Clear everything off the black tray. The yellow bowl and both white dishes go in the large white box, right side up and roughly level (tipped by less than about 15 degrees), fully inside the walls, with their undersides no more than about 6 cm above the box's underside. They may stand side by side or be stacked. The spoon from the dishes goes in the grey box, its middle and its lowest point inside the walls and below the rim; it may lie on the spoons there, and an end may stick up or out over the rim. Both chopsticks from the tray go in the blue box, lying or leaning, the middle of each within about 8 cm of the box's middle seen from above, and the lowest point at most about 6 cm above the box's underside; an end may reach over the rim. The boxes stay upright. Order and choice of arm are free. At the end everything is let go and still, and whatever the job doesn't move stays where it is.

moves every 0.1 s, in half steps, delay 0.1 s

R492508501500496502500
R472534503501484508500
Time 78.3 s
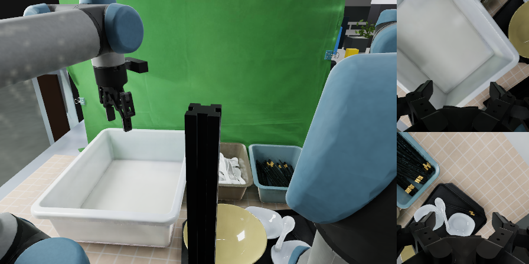C526 R600582391500600501565500424085 L449574408502600501568499426085

R440568505502466518500
R401610501505446530500
R365646495508426539500
R333670482511412547500
R309684467516404553500
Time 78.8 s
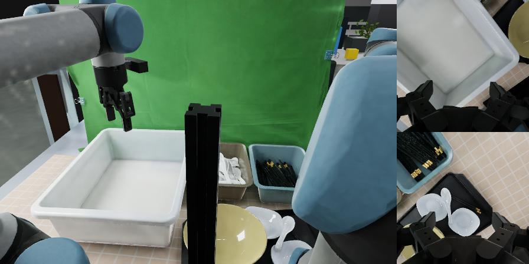C526 R588596391487599502581512442085 L449574408502600501568499426085

R347644467515424541500
R344640453517426542500
R345630443519428542500
R346624435521430542500
R358610433521436540500
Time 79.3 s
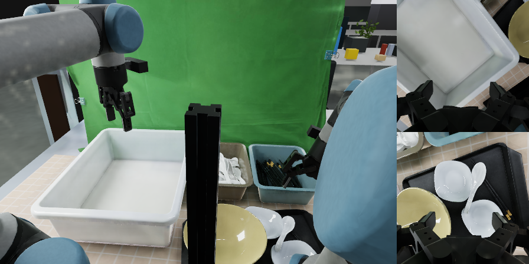C526 R561620385462592500591538485085 L449574408502600501568499426085

R389586442518450532500
R425558456513468523500
R454534471508480513500
R476520483503490508500
R487510489
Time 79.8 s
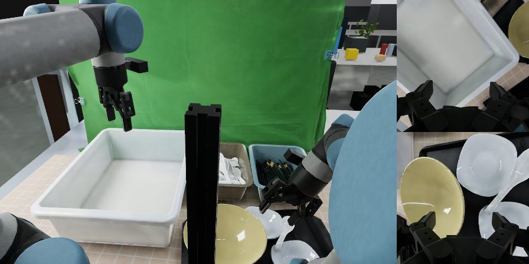C526 R550628379452588499588548503085 L449574408502600501568499426085

R493506493
R495506494
R497504494
R498504496
hold
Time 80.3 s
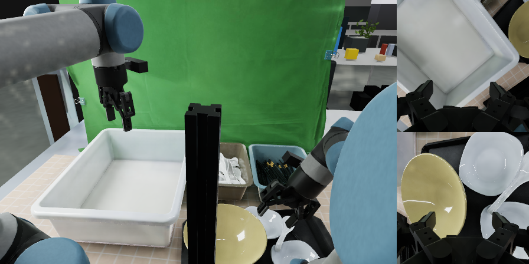C526 R549628378451587498587549504085 L449574408502600501568499426085

hold
hold
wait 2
R498508502500500498460
R494518503500500498460
R490528503500500500460
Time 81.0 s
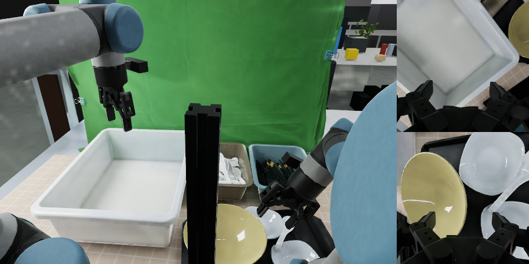C526 R549629378451587498587549504085 L449574408502600501568499426085

R486534504
R484538502500500500460
R482538502500500500476
R480538500500500500491
R480538500500500500491
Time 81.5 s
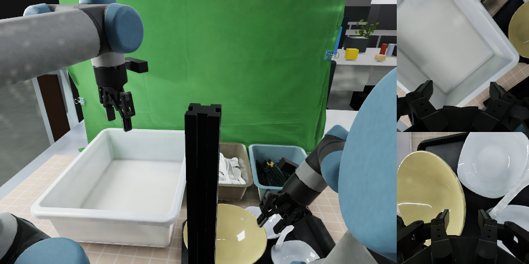C526 R547634378451587497587549504040 L449574408502600501568499426085

R480536500
R482534500
R484528500
R488524499
R492516499502500500464
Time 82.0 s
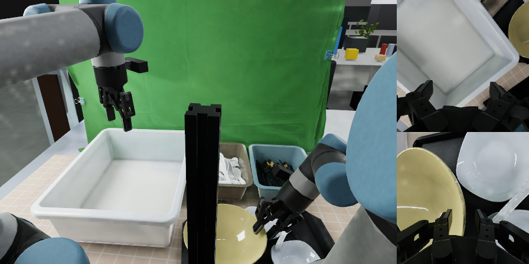C526 R544639378451587497587549504036 L449574408502600501568499426085

R494510501502500500464
R496506500502500500464
hold
R500500500500500500473
R500500500500500500489
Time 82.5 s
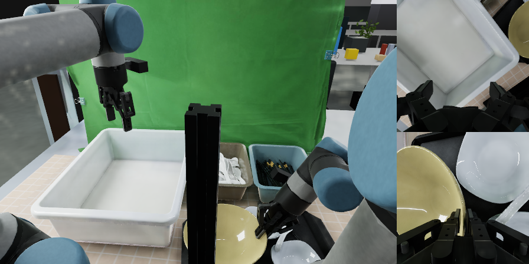C526 R543641378451587498587549504008 L449574408502600501568499426085

R502470500500500500492 L482484500
R502442500500500500492 L466468502
R504396500500500500492 L438442501
R504356502 L414422504
R501328506 L398406503
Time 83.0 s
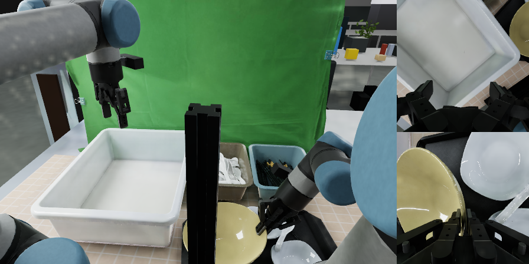C526 R543631378451587497587549504007 L443568408502600501568499426085

R501358506 L418424501
R495350509 L412420502
R475354529 L408416502
R455346549502496500493 L398406501
R432352576502494500493 L388398502
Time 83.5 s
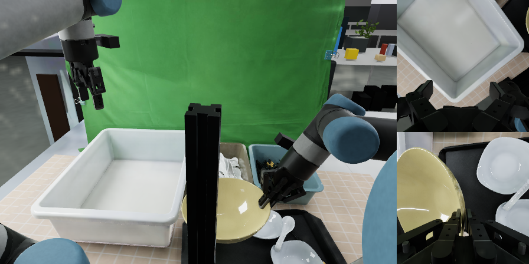C526 R542611380451587497587549504007 L430557409502600501568500426085

R441386565 L412420502
R426396581500492500493 L410418502
R417402590500492500493 L408414502
R405398603500492500493 L398406501
R423418585500492500493 L418424501
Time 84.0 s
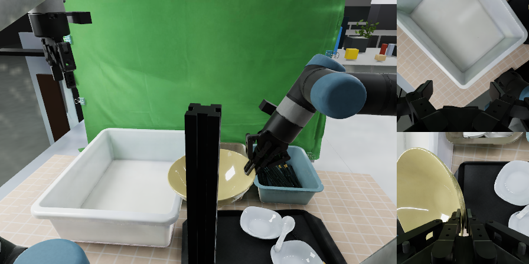C526 R530593393452587495587548508007 L414542409502600501568500426085

R418416592502492500493 L412420502
R412412596502492500493 L408418502
R416416592502492500493 L412420502
R419420587502492500493 L416424501
R441440563 L440444501
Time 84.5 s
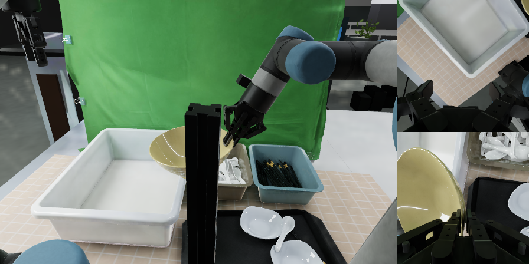C526 R519582406452588493587548511007 L402531410502600501568500426085

R460458543 L460464500
R479474525 L478480500
R489484513 L488490499
R495490507 L494496501
R496492504
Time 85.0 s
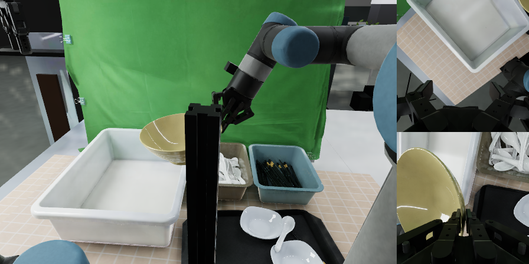C526 R514577411453588493587548513007 L397527410502600501568500426085

R498494502
R500496500
hold
hold
hold
